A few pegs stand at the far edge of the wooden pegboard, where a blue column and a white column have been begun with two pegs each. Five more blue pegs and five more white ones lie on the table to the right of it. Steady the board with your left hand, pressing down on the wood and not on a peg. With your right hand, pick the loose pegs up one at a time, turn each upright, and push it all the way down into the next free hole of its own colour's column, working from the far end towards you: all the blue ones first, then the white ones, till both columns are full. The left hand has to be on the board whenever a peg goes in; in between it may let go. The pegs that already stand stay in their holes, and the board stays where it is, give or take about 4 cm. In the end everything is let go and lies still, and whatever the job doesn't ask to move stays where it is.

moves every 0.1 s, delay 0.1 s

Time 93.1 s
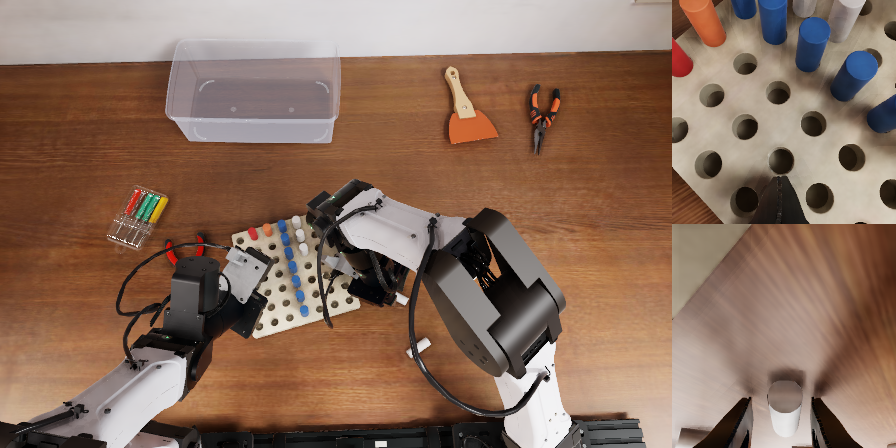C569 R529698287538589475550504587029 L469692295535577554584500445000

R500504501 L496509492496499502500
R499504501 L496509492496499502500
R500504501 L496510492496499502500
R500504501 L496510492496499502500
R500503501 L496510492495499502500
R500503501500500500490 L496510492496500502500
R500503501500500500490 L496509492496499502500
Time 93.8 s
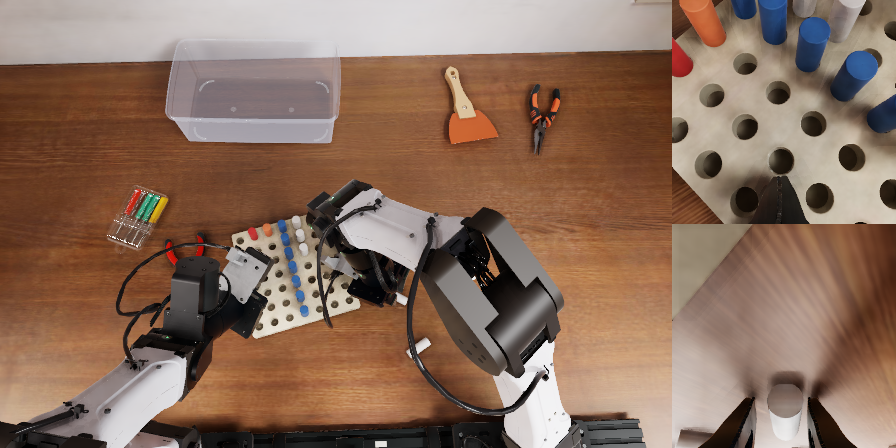C569 R529698287538589475550503587023 L469692295535577554584500445000

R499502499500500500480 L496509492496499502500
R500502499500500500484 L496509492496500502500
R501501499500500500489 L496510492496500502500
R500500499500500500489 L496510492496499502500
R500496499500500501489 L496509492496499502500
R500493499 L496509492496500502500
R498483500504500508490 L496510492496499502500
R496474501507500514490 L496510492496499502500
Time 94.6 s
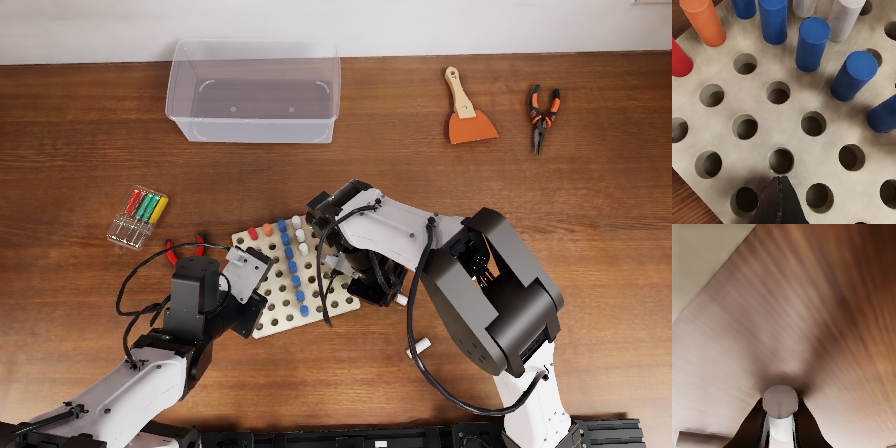C569 R529698287538589475549503587012 L469692295535577554584500445000

R488465506512500524490 L496510492495499502500
R483458508515500529490 L496510492496499502500
R479462512517500533490 L496509492496500502500
R476468511516499534490 L496509492496500502500
R475475509515498533490 L496509492496499502500
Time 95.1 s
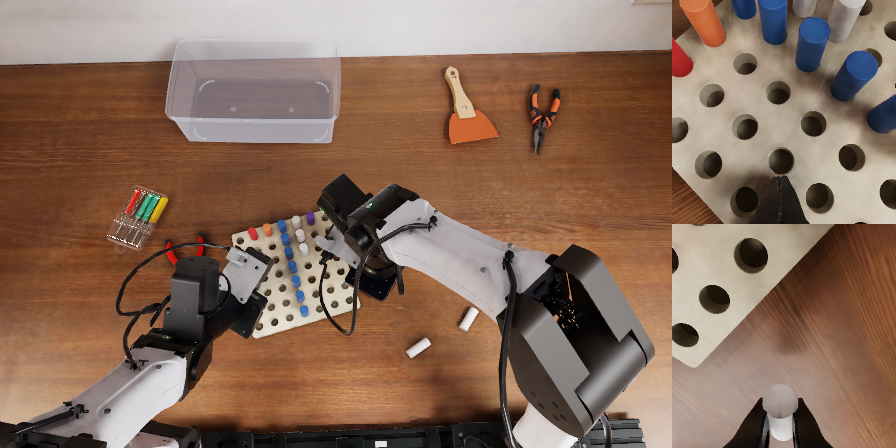C569 R517689295497600502550500587012 L469692295535577554584500445000

R474478507515498533490 L496510492496499502500
R472481506515498533490 L496510492495500502500
R472484504514498534490 L496510492495499502500
R471491500513498533490 L497509492496500502500
R472497497512499532490 L496509492496500502500
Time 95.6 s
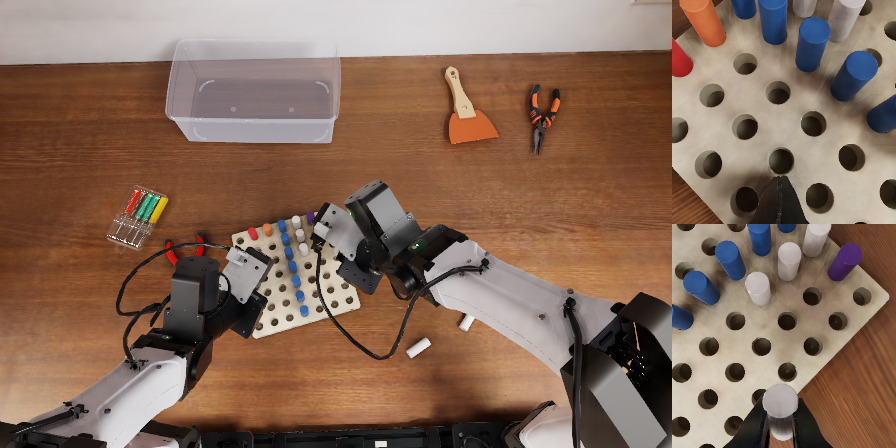C569 R502685303454584528548497588012 L469692295535577554584500445000

R474503493509499528490 L496509492496499502500
R477510490505500523490 L496510492496499502500
R482519484500499515490 L496510492496499502500
R486519483498500510490 L496510492495499502500
R493512488497500506490 L496509492496499502500
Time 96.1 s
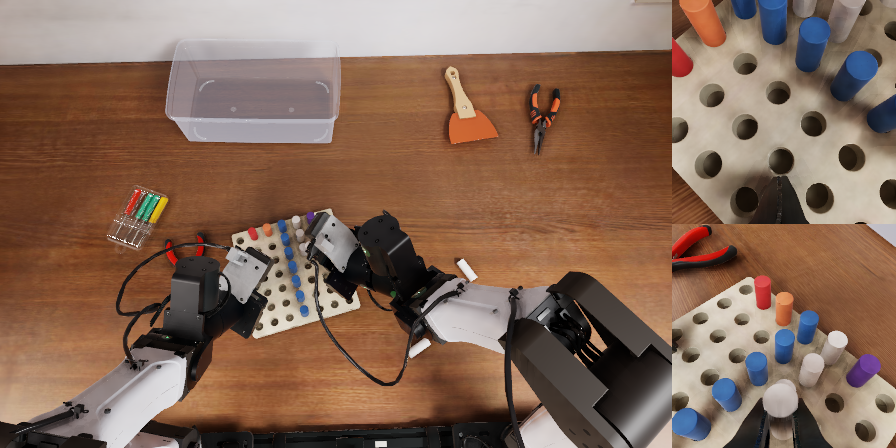C569 R488686305425552541547498588012 L469692295535577554584500445000

R497508491496501502490 L496509492496499502500
R501504494497501501490 L496510492496500502500
R501501496 L496510492496499502500
R503502496 L496510492496499502500
R504502496 L496509492496499502500
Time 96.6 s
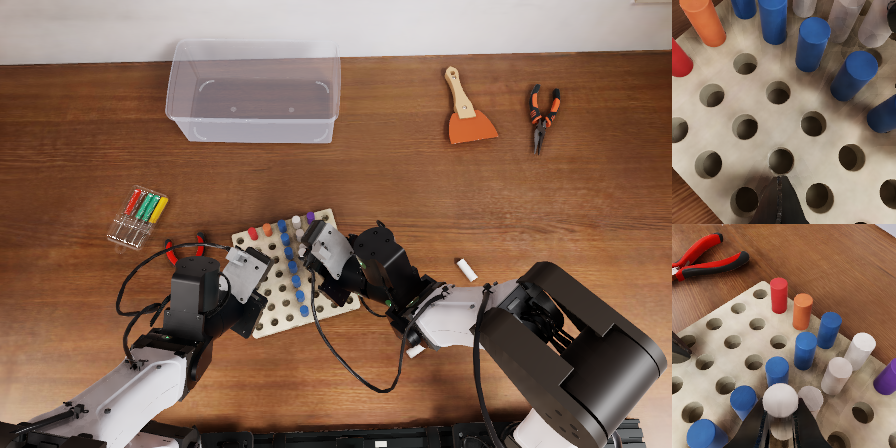C569 R486687304424550541547500588012 L469692295535577554584500445000

R503501496 L496509492496499502500
R503501496 L496510492496500502500
R503500497 L496510492496500502500
R502499498 L496510492496499502500
R500497499 L496509492496499502500
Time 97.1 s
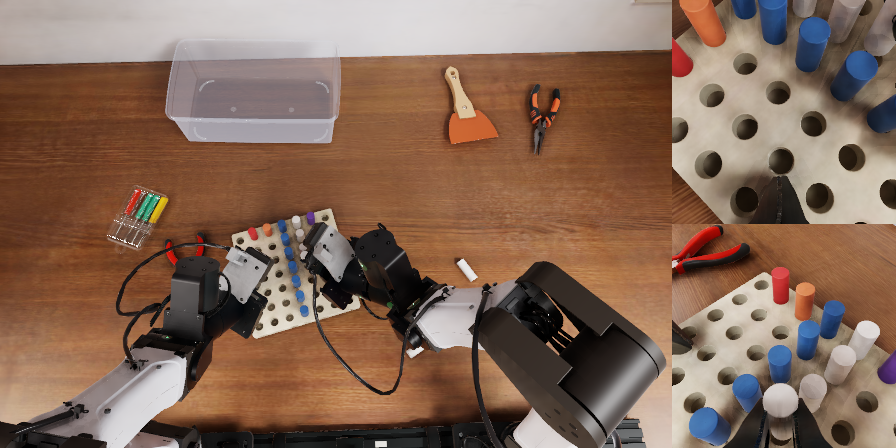C569 R487689303424551540548502588012 L469692295535577554584500445000

R500496500 L496509492496500502500
R500496501 L496510492496500502500
R500496501 L496509492496499502500
R500496501 L496509492496500502500
R500497501 L496510492496499502500
L496510492496500502500
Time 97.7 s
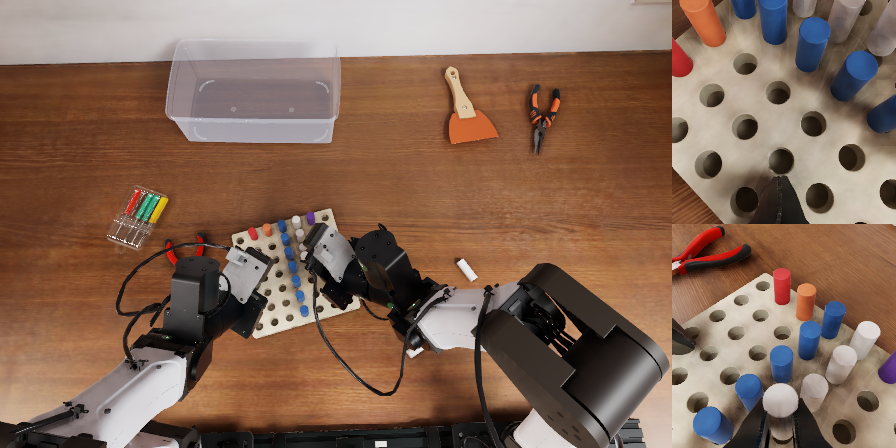C569 R487688303424551540548502588012 L469692295535577554584500445000

L496510492495499502500
L496509492496499502500
R501503500499500499490 L496509492496499502500
R501505499499500498490 L496510492496499502500
R501507499 L496510492496499502500
R501507499499500498490 L496510492496499502500
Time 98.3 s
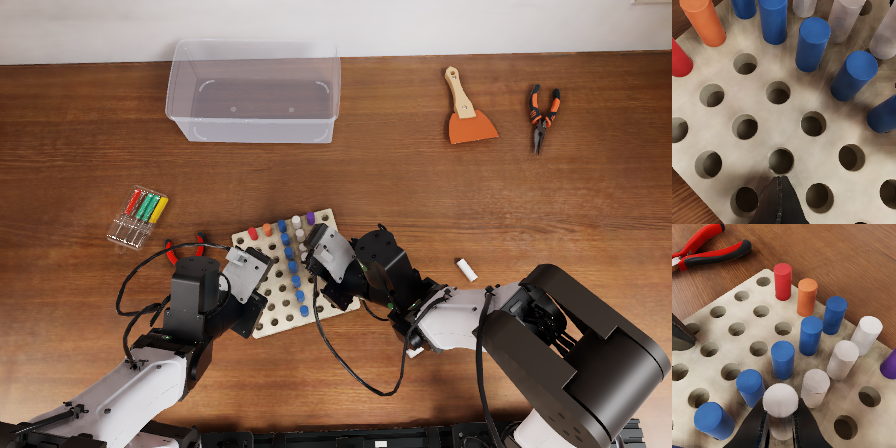C569 R487689302425552540548502588012 L469692295535577554584500445000

R501510499 L496509492496500502500
R501512499498500498490 L496509492496499502500
R502515498498500497490 L496510492496500502500
R502517498497500497490 L496510492496499502500
R502520498497500497490 L496509492496499502500
R502521498497500497490 L496509492496500502500
R501520499498500497490 L496510492495500502500
R501518499 L496510492496499502500
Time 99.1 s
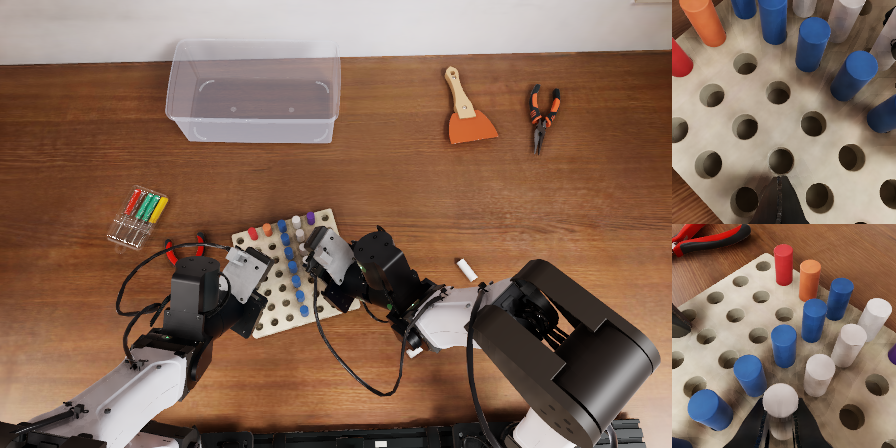C569 R488692302425554539548503588012 L469692295535577554584500445000

R501518499498500497490 L496509492496500502500
R502518498497500497490 L496509492496499502500
R502518498497500497490 L496510492496499502500
R502518498497500497490 L496510492496500502500
R502518497497500497490 L496510492495500502500
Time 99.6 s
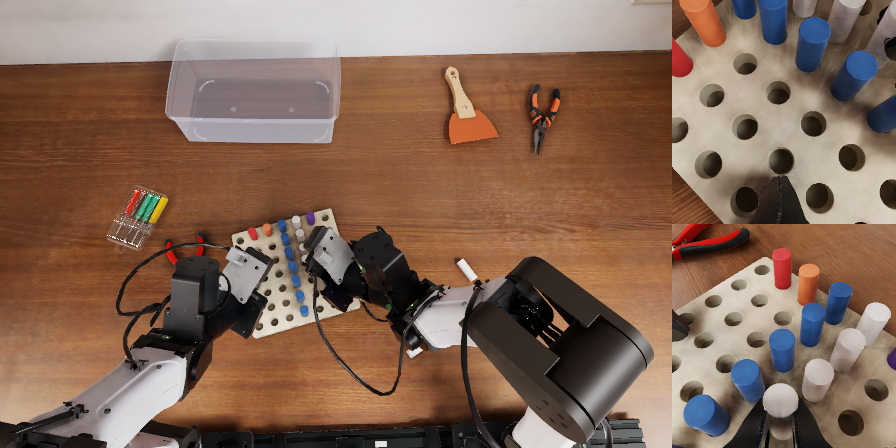C569 R487692302425553539548502588012 L469692295535577554584500445000

R503518497497500497490 L496509492496499502500
R502513497498500497490 L496509492496499502500
R502507498 L496509492496499502500
R502506498 L496510492496499502500
R502506498 L496510492496499502500
R502506498 L496510492496499502500
R502506498 L496509492496499502500
R502506498 L496509492496499502500
R502505498 L496510492496499502500
R501505498 L496509492496499502500
R501505498 L496510492496499502500
R501505498 L496510492496499502500
R501505498 L496510492496499502500
R501505498 L496509492496499502500
R501503499499500499514 L496509492496499502500
R500501500500500500514 L496510492496499502500
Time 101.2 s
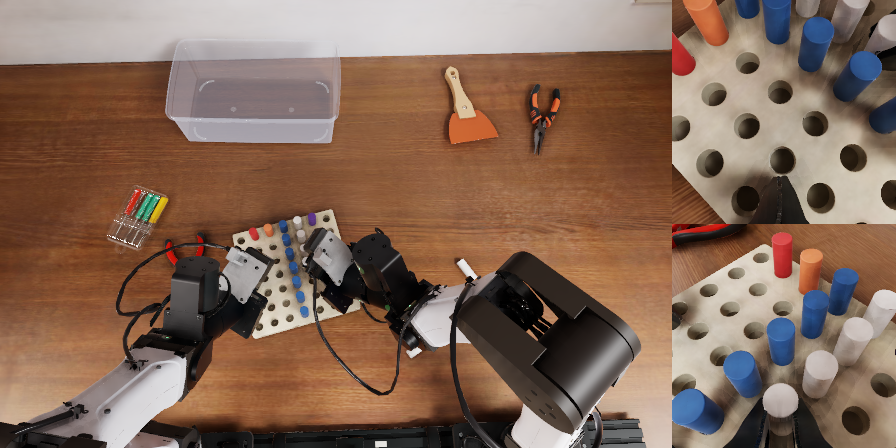C569 R488694302426555539548503588013 L469692295535577553584500445000

R502498499501500500510 L496510492496499502500
R504493498 L496510492496499502500
R509485494500498498500 L496509492496499502500
R515476491499496496500 L496509492496499502500
R520466489498490491500 L496510492496499502500
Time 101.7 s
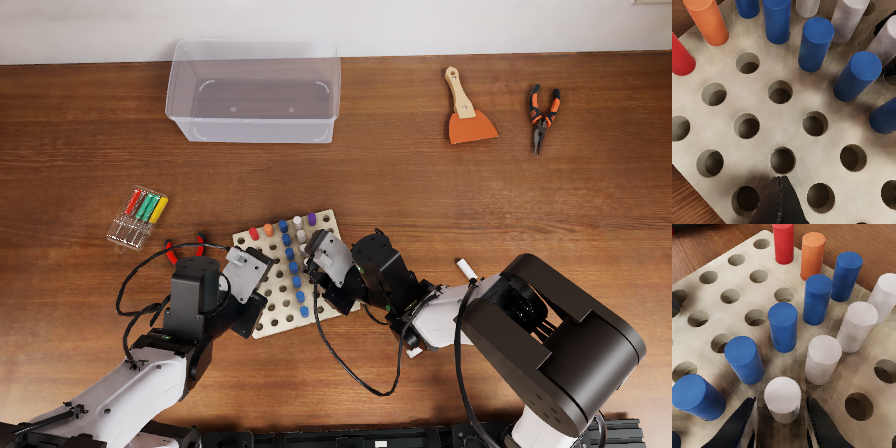C569 R491696299429562534547505588024 L469692295535577553584500445000

R520458490499484489500 L496510492496499502500
R519454492501479487500 L496510492496499502500
R515452495505474486500 L496510492496499502500
R512454497509471487505 L496509492496499502500
R513461498511469487505 L496509492496499502500
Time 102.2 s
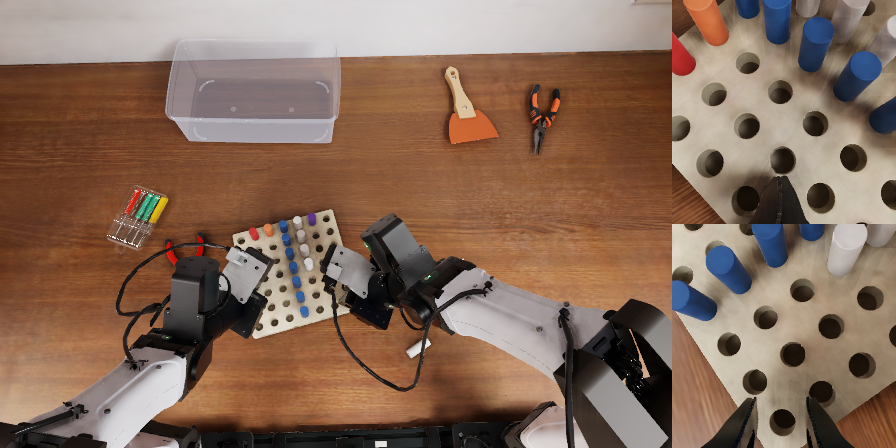C569 R506692286450586505530513594025 L469692295535577553584500445000

R516469497513469485500 L496510492496499502500
R519474498515470482500 L496510492496499502500
R520477498517470481500 L496510492496499502500
R520478498518470480500 L496510492496499502500
R522480499520471480500 L496509492496499502500
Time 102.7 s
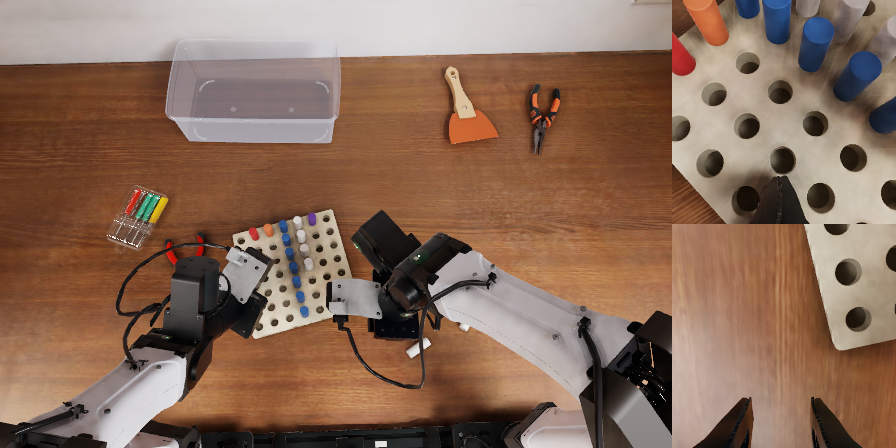C569 R522689274486598487492512599029 L469692295535577553584500445000

R523482499521472480500 L496509492496499502500
R524488498523473480500 L496510492496499502500
R526494495523474479500 L496510492496499502500
R526502495521478480500 L496510492496499502500
R523504500521481482500 L496510492496499502500
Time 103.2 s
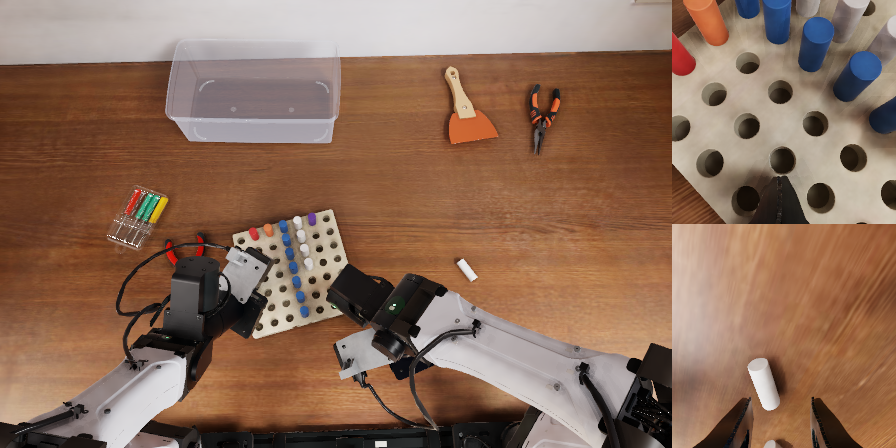C569 R534689266521598505456505590029 L469692295535577553584500445000

R514501505518487489500 L496509492496499502500
R507498508514492495500 L496509492496499502500
R499496511511497500500 L496510492496499502500
R496495510508499503500 L496510492496499502500
R494495508506500504500 L496510492496499502500
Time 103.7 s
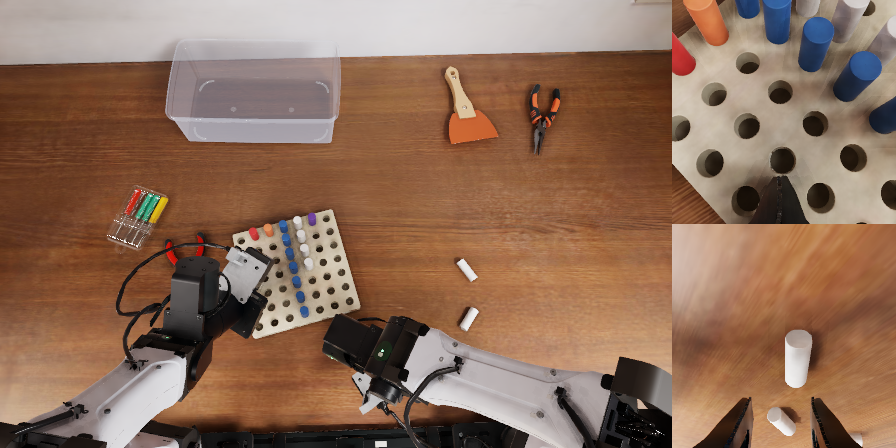C569 R540690266534592520445502583029 L469692295535577553584500445000

R494496507505501505500 L496509492496499502500
R494496506505501505500 L496509492496499502500
R494496506504501505500 L496510492496499502500
R495496505504501504500 L496510492496499502500
R495496504503500504500 L496510492496499502500
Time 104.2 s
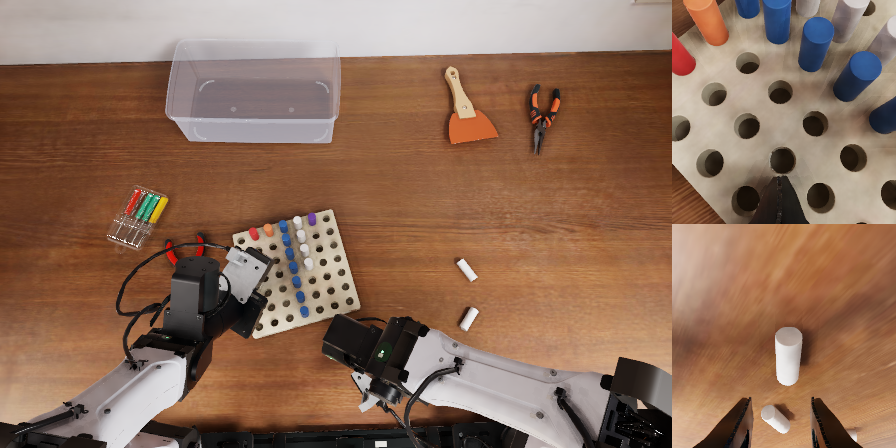C569 R540690267533592522445500584029 L469692295535577553584500445000

R497497502502500503500 L496509492496499502500
R499498501 L496509492496500502500
L496510492496499502500
L496509492496499502500
L496510492496499502500
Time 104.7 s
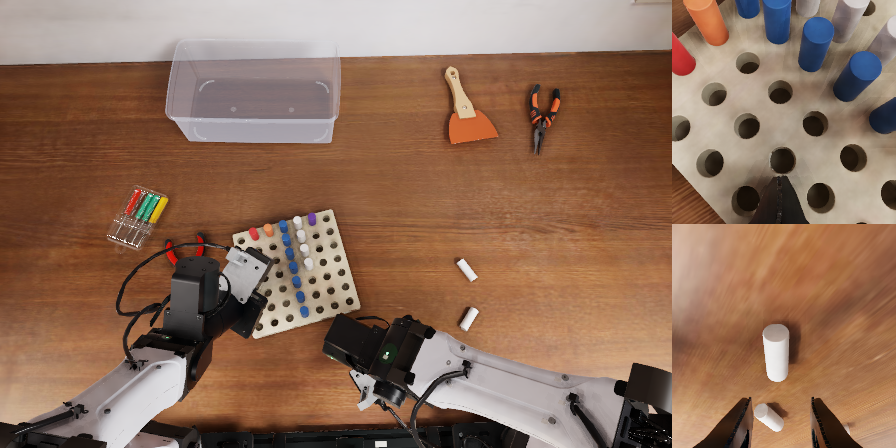C569 R539689268530592524445496584029 L469692295535577553584500445000

R500506499499500499500 L496510492496499502500
R500512499498501497500 L496510492496499502500
R502519498497501494500 L496509492496499502500
R503525497495501492500 L496509492496499502500
R503523497496501493500 L496510492496500502500
R503521497496501494500 L496510492496500502500
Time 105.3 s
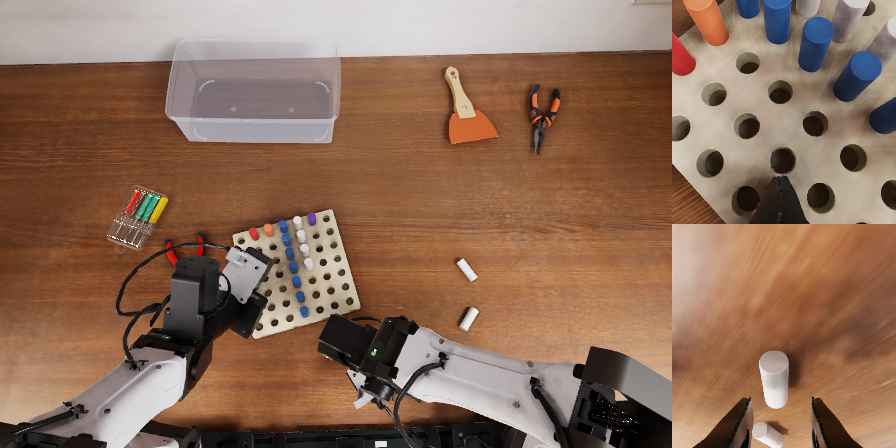C569 R538694268534592522446500584029 L469692295535577553584500445000

R502515498497502496500 L496510492496499502500
R502512497497501497500 L496509492496499502500
R501507498498501498496 L496509492496499502500
R502506498 L496510492496499502500
R502505497 L496509492496499502500
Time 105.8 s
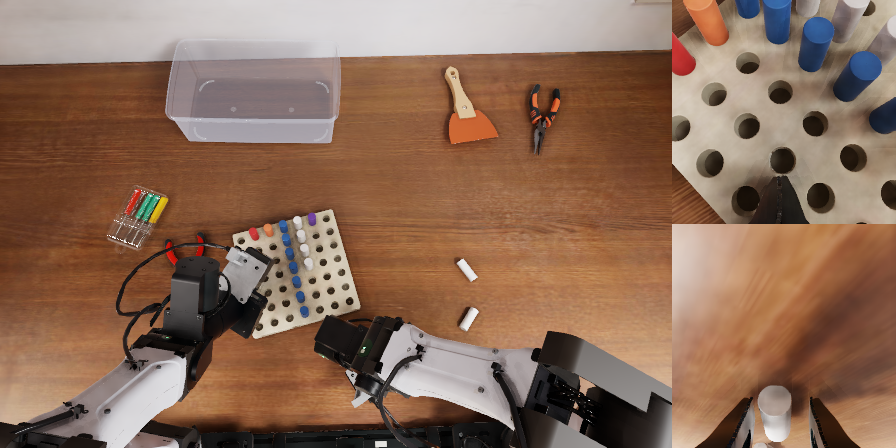C569 R539698268536591520446503584025 L469692295535577553584500445000

R502505498 L496510492496499502500
R502504498 L496510492496499502500
R502504498 L496510492496499502500
R501503498498501499490 L496509492496499502500
R501503498498501499490 L496509492496499502500
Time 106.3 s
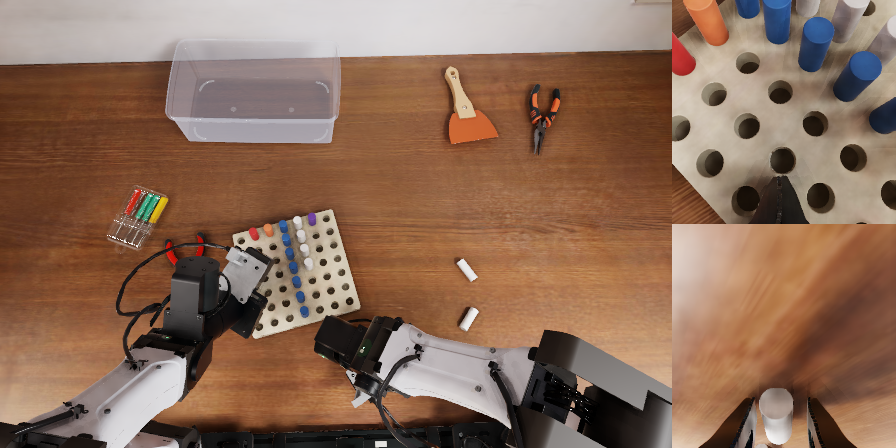C569 R539698268537591521446503584023 L469692295535577553584500445000

R501502498498501499480 L496510492496499502500
R501501497498501500484 L496510492496499502500
R500501497498501501489 L496510492496499502500
R500500497498501501489 L496509492496499502500
R499496497498501501489 L496509492496499502500
R499493498498501502490 L496510492496499502500
R496484500495505507490 L496510492496499502500
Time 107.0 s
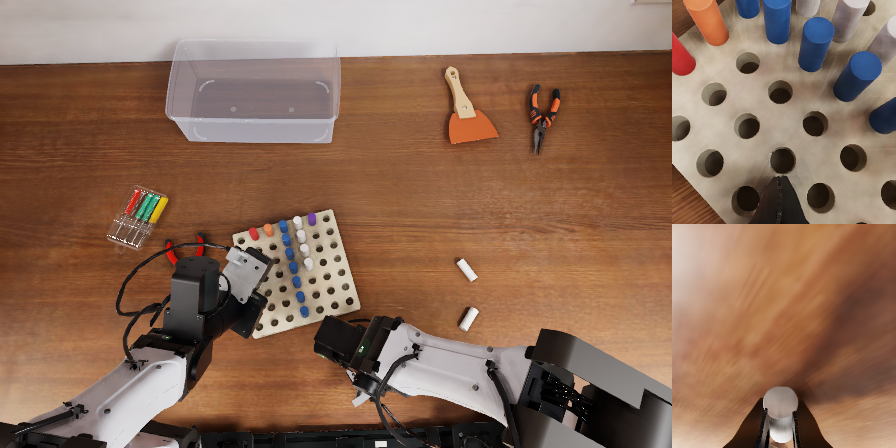C569 R539698268538590520446504584012 L469692295535577553584500445000

R493474502493509512490 L496510492496499502500
R481466511492514521490 L496509492496499502500
R471464518492517528490 L496509492496499502500
R466471522491519531490 L496510492496500502500
R464476522490519533490 L496510492496499502500
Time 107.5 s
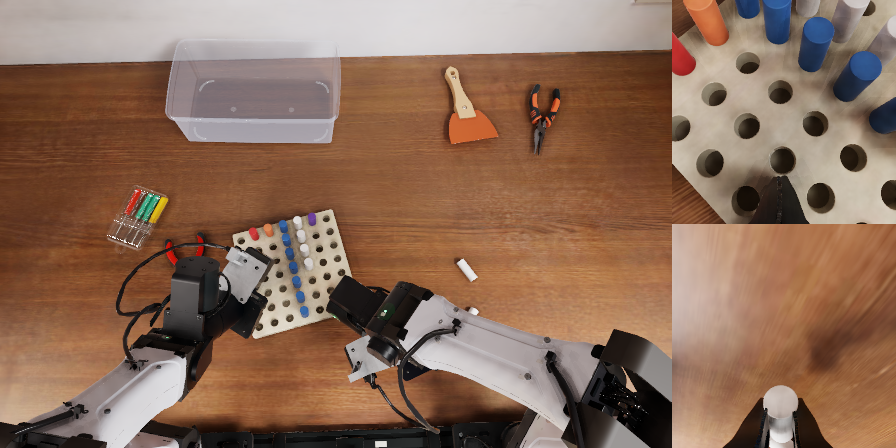C569 R537691271525597506463504593012 L469692295535577553584500445000

R462480523491519534490 L496510492496500502500
R459480525493520536490 L496509492496500502500
R458479526496520537490 L496509492496499502500
R459478526497521537490 L496509492496499502500
R460477525499522537490 L496510492496500502500
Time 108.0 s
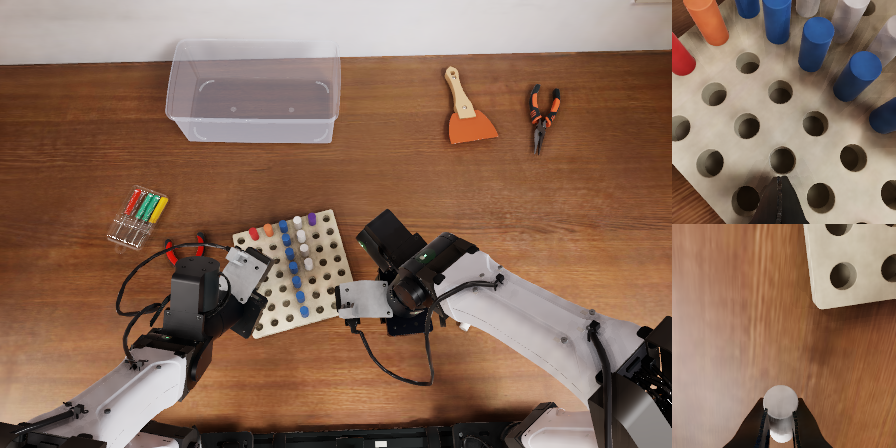C569 R524689281484599497491502600012 L469692295535577553584500445000

R464477522499522536490 L496510492496499502500
R466481516499522535490 L496509492496499502500
R466484514499523534490 L496509492496499502500
R466490508500523533490 L496510492496499502500
R466495504500523531490 L496510492496499502500
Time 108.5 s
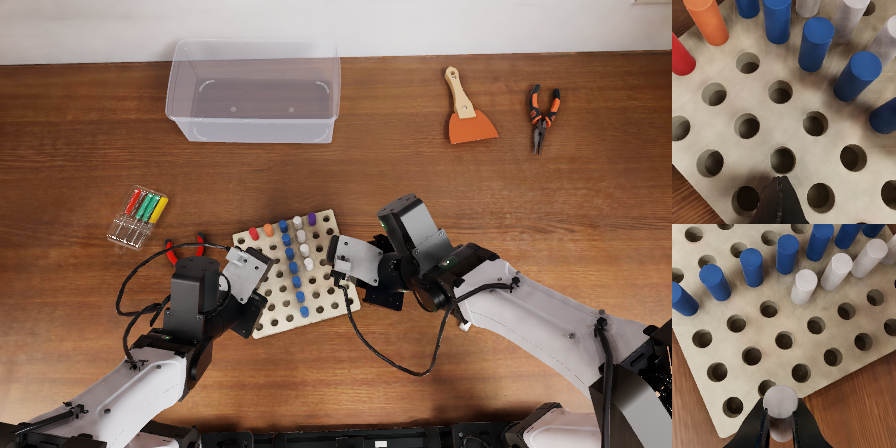C569 R506686295441579518521494598012 L469692295535577553584500445000

R469502497499520526490 L496510492496500502500
R472511494497518521490 L496509492496499502500
R481516494495516514490 L496509492496500502500
R487515496496515509490 L496510492496499502500
R494508499497511505490 L496510492496500502500
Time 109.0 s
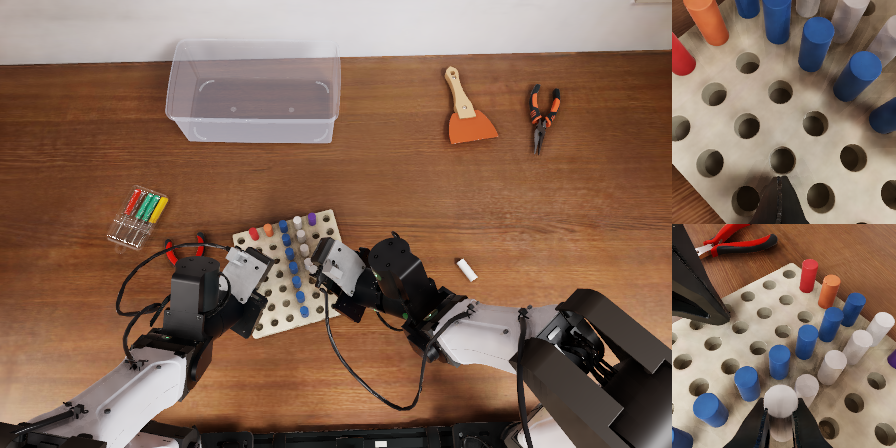C569 R490686296423552536541498591012 L469692295535577553584500445000

R498504501498508502490 L496510492496499502500
R500499503499506501490 L496509492496499502500
R500497503501504501490 L496509492496499502500
R500496502 L496510492496500502500
R500496501 L496510492496500502500
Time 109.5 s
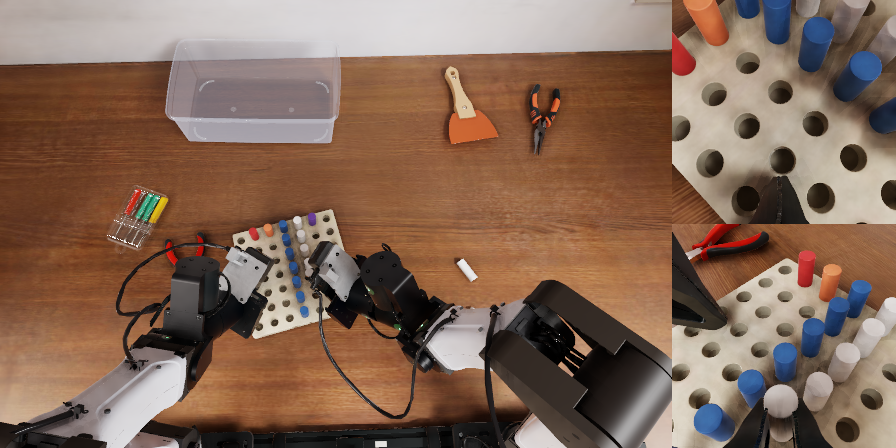C569 R489689296424551540548502588012 L469692295535577553584500445000

R500496500 L496509492496499502500
R499496500 L496509492496499502500
R499496501 L496510492496500502500
R499496501 L496510492496500502500
R500496501 L496509492496499502500
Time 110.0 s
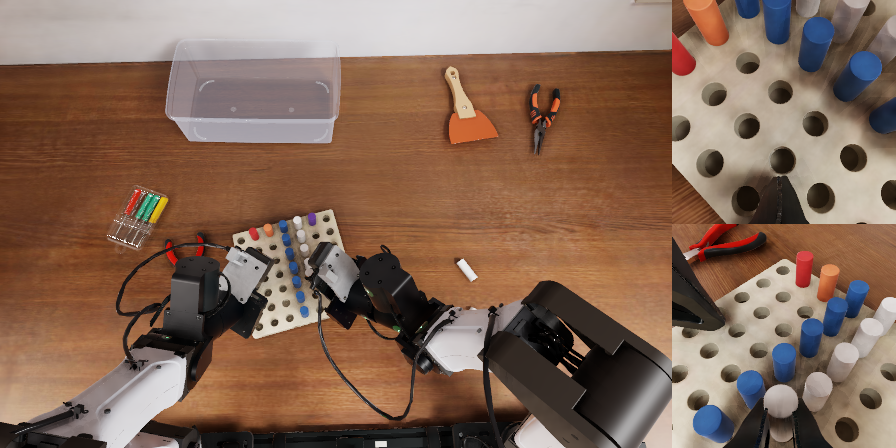C569 R489689296425551541549501587012 L469692295535577553584500445000

R500497500 L496509492496499502500
R499497500 L496510492496500502500
R499496501 L496510492496499502500
R499496501 L496509492496499502500
R500498501500500500490 L496509492496499502500
R500501501 L496510492496499502500
R501505500499500499490 L496510492496499502500
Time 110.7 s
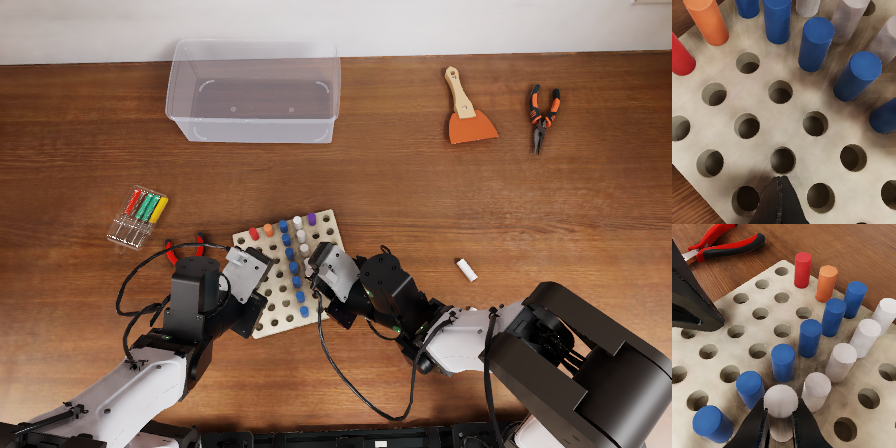C569 R489688296425551542549501587012 L469692295535577553584500445000

R501507500 L496510492496499502500
R502509499498500498490 L496509492496500502500
R502512498497500497490 L496509492496499502500
R503515498497500497490 L496510492496500502500
R503517498496500496490 L496509492496499502500
R503520497496500496490 L496509492496499502500
R503519498497500496490 L496510492496499502500
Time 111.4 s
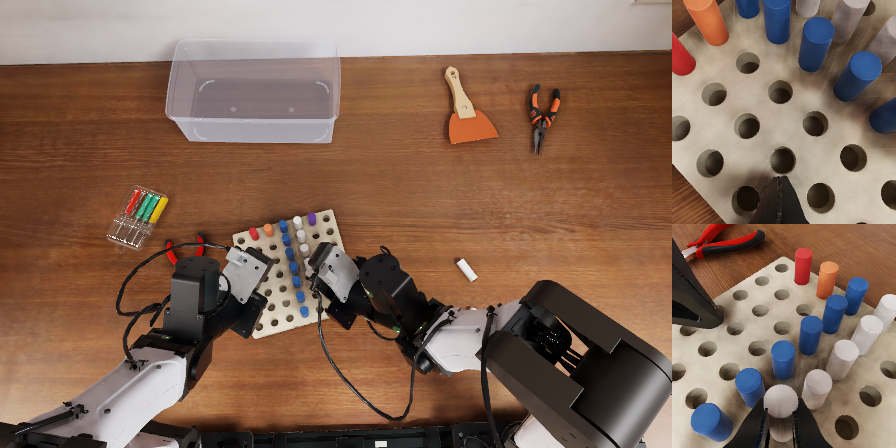C569 R489690296425552542549501587012 L469692295535577553584500445000

R503520498497500497490 L496510492496499502500
R502518499498500497490 L496510492496500502500
R503518498497500497490 L496509492496499502500
R503515498497500497490 L496509492496499502500
R503513498497500497490 L496510492496499502500
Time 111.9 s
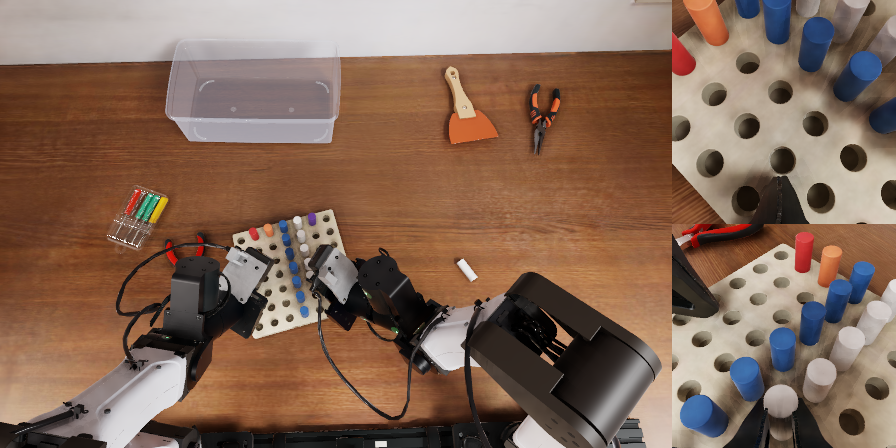C569 R489692296426553541549501587012 L469692295535577553584500445000

R503513498497500497490 L496510492496499502500
R503513498497500497490 L496510492496499502500
R503513498497500497490 L496509492496499502500
R503512498497500497490 L496509492496500502500
R503509498498500498490 L496510492496499502500
R503507498 L496510492496499502500
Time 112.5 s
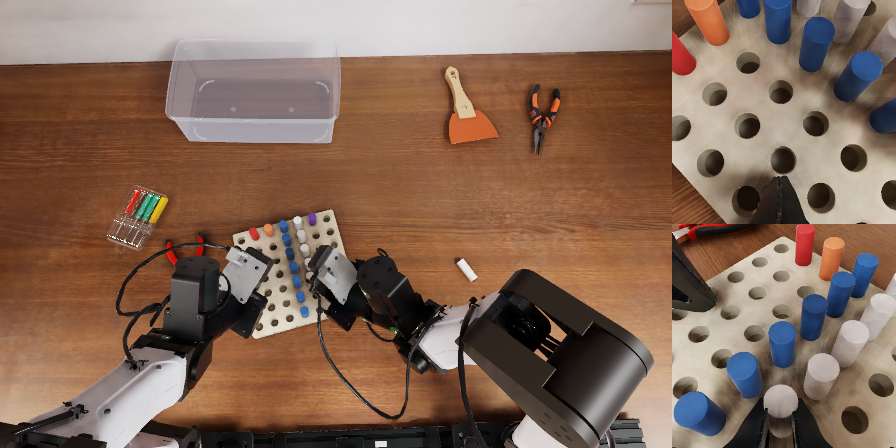C569 R489694296426554541549502587012 L469692295535577553584500445000

R503506498 L496510492496499502500
R503506498 L496509492496499502500
R503505498 L496509492496499502500
R503505499 L496510492496499502500
R502505498 L496510492496499502500
R502505498 L496510492496499502500
R502505498 L496509492496499502500
R502505498 L496510492496499502500
R502505498 L496510492496499502500
R502505498 L496510492496499502500
R501503499499500499514 L496509492496499502500
R501501500500500500514 L496509492496499502500
R503497498500500500510 L496510492496499502500
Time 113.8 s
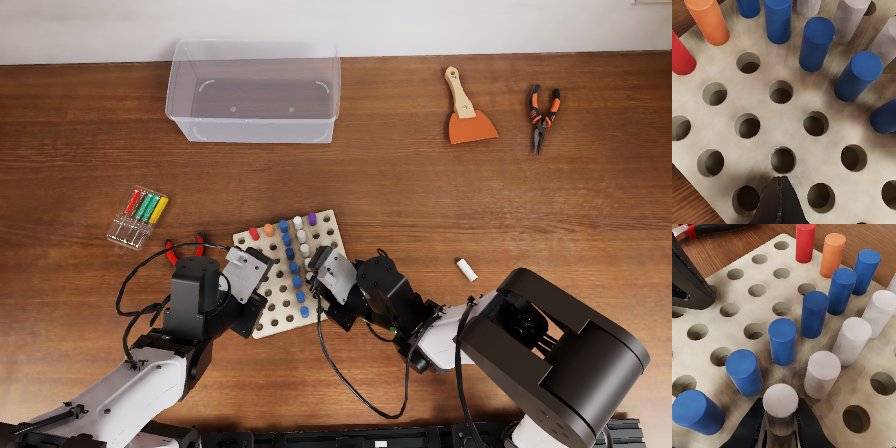C569 R490695296427555541550502587024 L469692295535577553584500445000

R504489497 L496510492496499502500
R512477493500501499500 L496510492496499502500
R518465490499502496500 L496509492496500502500
R527457495497504492500 L496509492496499502500
R531449505498506490500 L496510492496499502500
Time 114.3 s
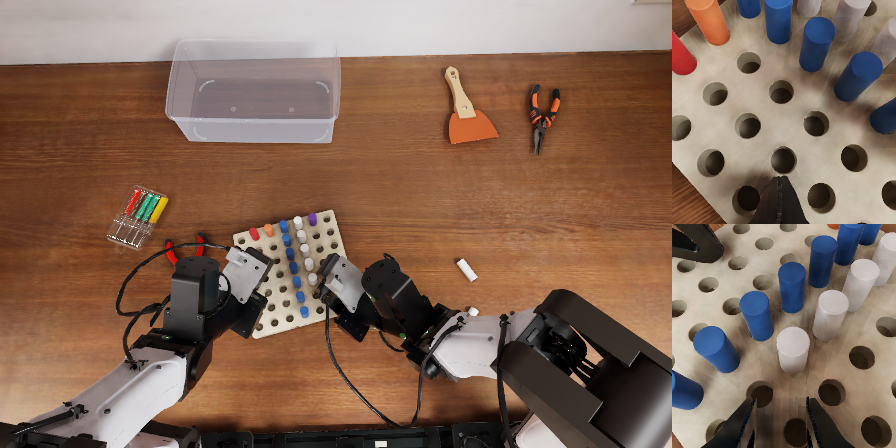C569 R497695289434567534551506586024 L469692295535577553584500445000

R535451521498509487500 L496510492496499502500
R533453533499510486500 L496510492496499502500
R535461538497510484505 L496509492496499502500
R538467537496509483505 L496509492496499502500
R539471537494509483500 L496510492496499502500
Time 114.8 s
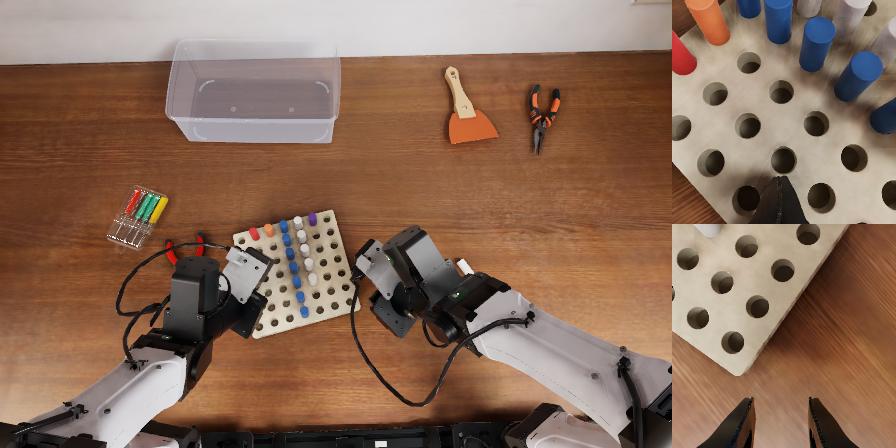C569 R522689288469593518566508575029 L469692295535577553584500445000

R541477535492508481500 L496509492496499502500
R543481534490508481500 L496510492496499502500
R544482536490508481500 L496510492496499502500
R546487536489508482500 L496510492496499502500
R546491535488508482500 L496509492496499502500
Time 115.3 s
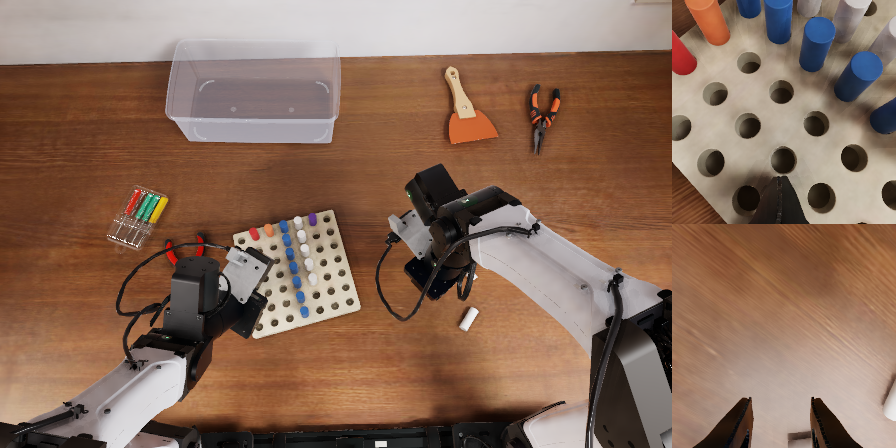C569 R544687292501599487579507561029 L469692295535577553584500445000

R541499532489506484500 L496509492496499502500
R534504530491505486500 L496510492496499502500
R523503526496503490500 L496510492496499502500
R514499523501501494500 L496510492496499502500
R506493520506500498500 L496509492496499502500
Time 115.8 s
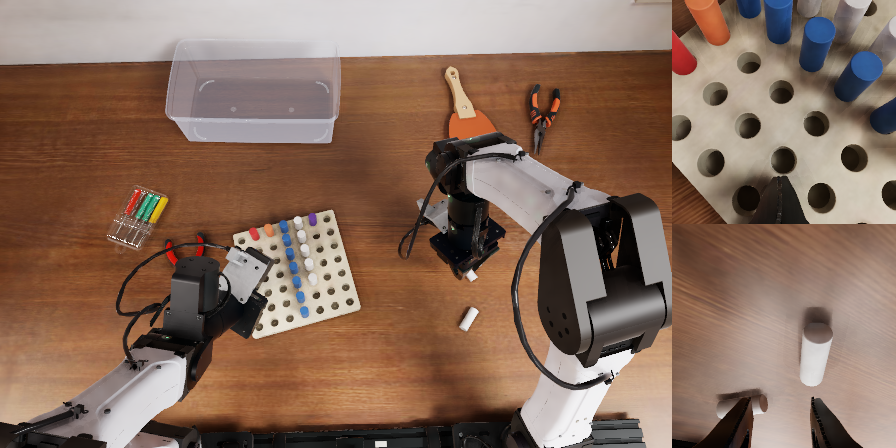C569 R557691296517591463585505552029 L469692295535577553584500445000

R501490519507499499500 L496509492496499502500
R500489518508499500500 L496510492496499502500
R499490518508499501500 L496510492496499502500
R498490517508500501500 L496510492496499502500
R498490517508500501500 L496509492496499502500
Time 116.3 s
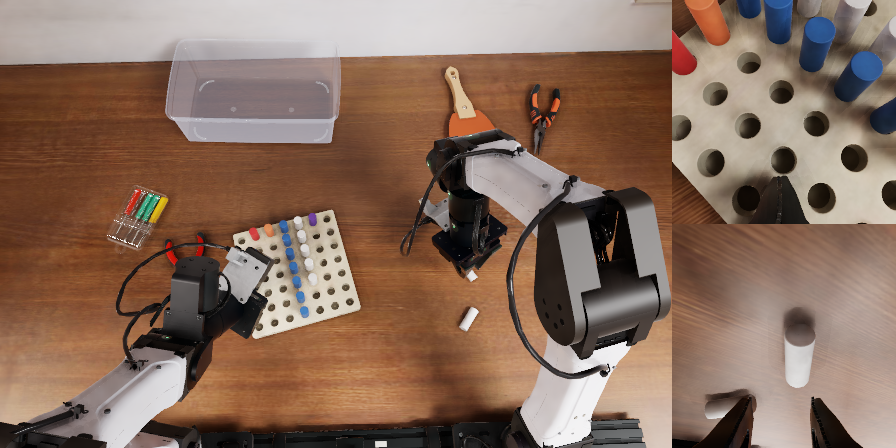C569 R558691297519591463585504553029 L469692295535577553584500445000

R499491514507500501500 L496509492496499502500
R499493510505500501500 L496510492496499502500
R499494507504500501500 L496510492496499502500
R499494506504500501500 L496510492496499502500
R500495503 L496510492496499502500
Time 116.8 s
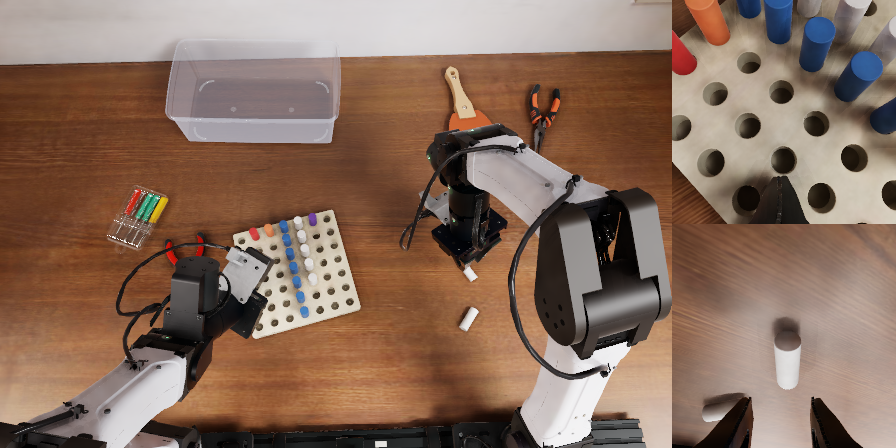C569 R558690300519592466585502553029 L469692295535577553584500445000

R500497502 L496509492496499502500
L496509492496499502500
L496510492496500502500
L496510492496499502500
R501506498498500500500 L496509492496499502500
R502512498496500499500 L496509492496500502500
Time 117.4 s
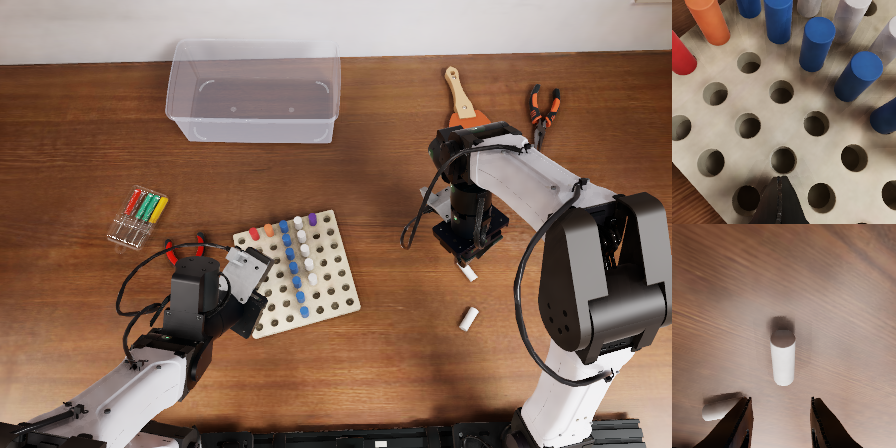C569 R558689301519593468585501553029 L469692295535577553584500445000

R503520496494500499500 L496510492496499502500
R503527495492499498500 L496510492496499502500
R502530494491499498500 L496510492496499502500
R502528494492499498500 L496510492496500502500
R501522496494499499500 L496509492496499502500
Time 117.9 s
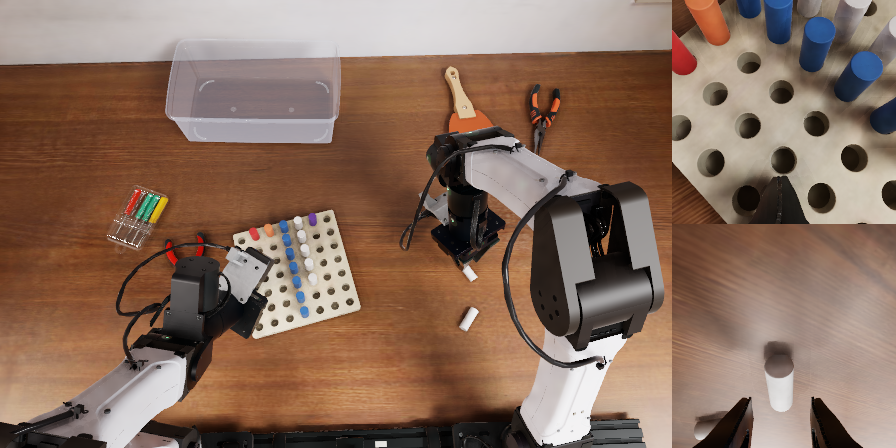C569 R559695300519592465585502552029 L469692295535577553584500445000

R501517496495499499500 L496509492496499502500
R501513496496499499496 L496509492496499502500
R501511496496500499500 L496510492496499502500
R501510495496500499500 L496510492496499502500
R501510495496500499500 L496509492496499502500
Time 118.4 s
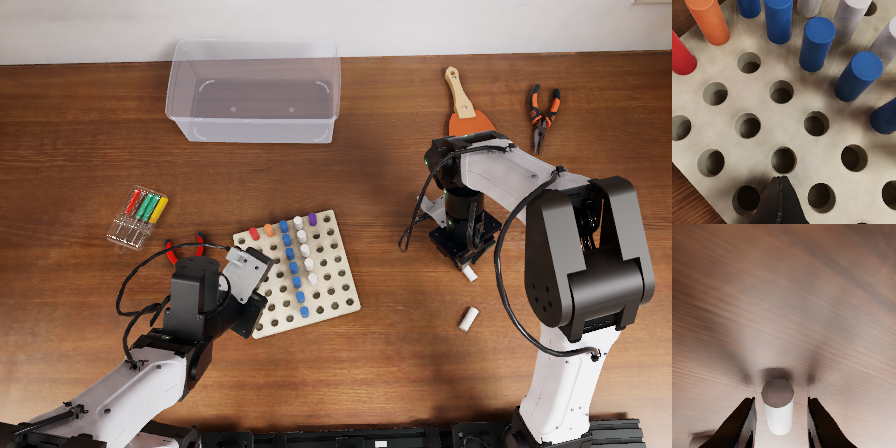C569 R559697301520591464585502553026 L469692295535577553584500445000

R501510495496500499500 L496509492496499502500
R501510495496500499500 L496510492496499502500
R501507496497500499490 L496510492496500502500
R500503498498500500490 L496510492496499502500
R500503498499500500480 L496509492496499502500
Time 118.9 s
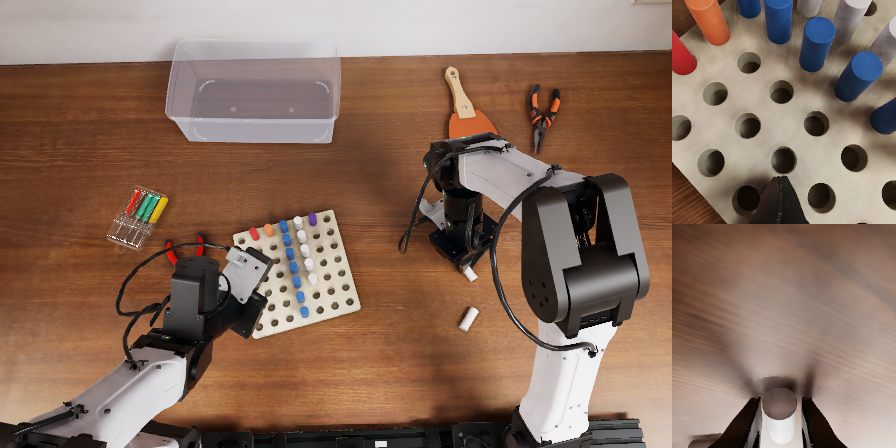C569 R559699300520590462585503552018 L469692295535577553584500445000

R500502499499499500484 L496509492496499502500
R500501499499500500489 L496510492496499502500
R500500499499500500489 L496510492496499502500
R499496499500499500489 L496510492496499502500
R498491498501499501490 L496509492496499502500
R492480498506497504490 L496509492496499502500
R487469497511496508490 L496510492496499502500
R472462493519493514490 L496510492496499502500
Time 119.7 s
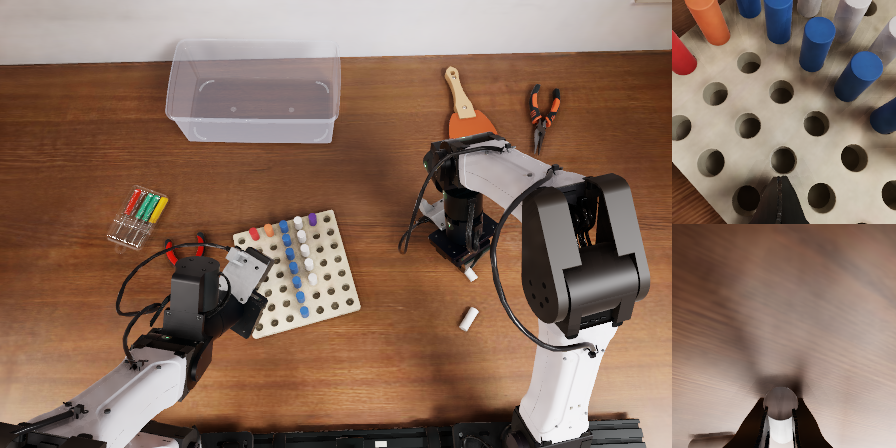C569 R559697299520591464585503553012 L469692295535577553584500445000

R458461490525490518490 L496510492496499502500
R447470482525488522490 L496509492496499502500
R444479477523488524490 L496509492496499502500
R444485474521488526490 L496510492496499502500
R444486472520488526490 L496510492496499502500
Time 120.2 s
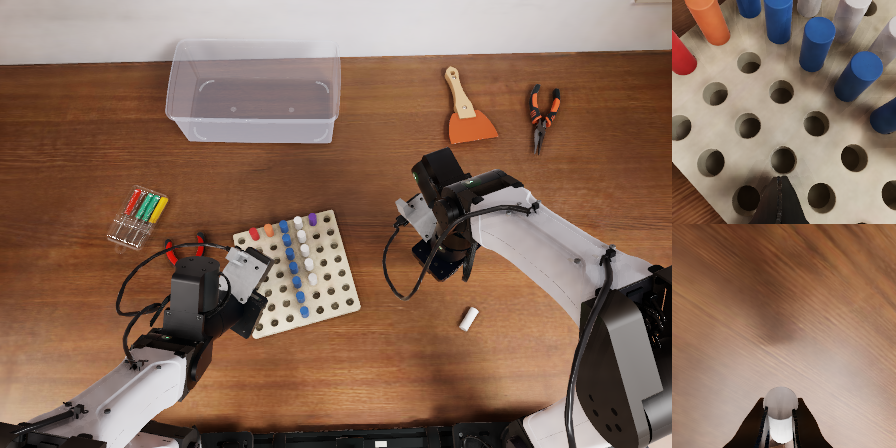C569 R541688299497600506575498567012 L469692295535577553584500445000

R444486472519488527490 L496510492496500502500
R444486472518488528490 L496509492496499502500
R446487471517489528490 L496509492496499502500
R447489469515489528490 L496510492496499502500
R448494472513489528490 L496510492496499502500
